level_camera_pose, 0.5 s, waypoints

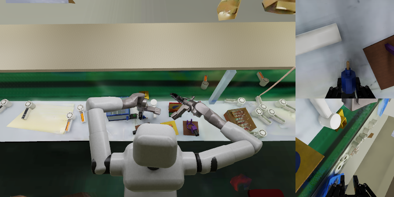R 179 1029 652, -52 49 70, -56 -82 15, 18. L -51 1214 565, -1 100 0, -17 0 -99, 28. Camera 1234, 0 85 52, 100 0 0
R545757413448549570444418515018 L487804391499600500483500401028

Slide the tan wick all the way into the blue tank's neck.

L487804392499600500483500401000
